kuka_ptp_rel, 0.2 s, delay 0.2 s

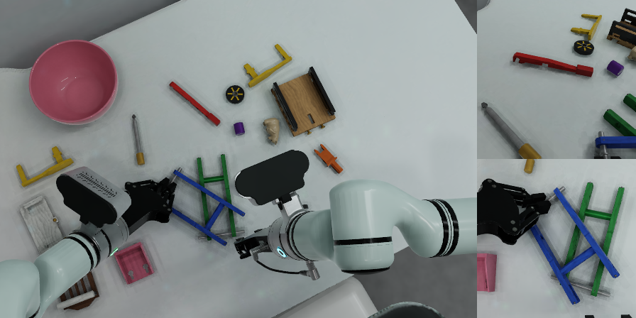R joints 25 118 -136 -108 20 87 71, 236 -23 77, 21 24 -95, -3 -97 -26, 25. L joints -37 -103 146 38 34 33 -81, 383 57 19, 28 -67 -68, -86 -49 12, 8. Camera 171 35 949, 21 -11 -97, -47 -88 0

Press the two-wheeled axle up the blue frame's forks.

R: GRIP(25.1)
L: PTP_REL {A1 -0.04, A2 0.05, A3 0.10, A4 -0.04, A5 0.03, A6 0.07, A7 0.11}
L: GRIP(0.0)
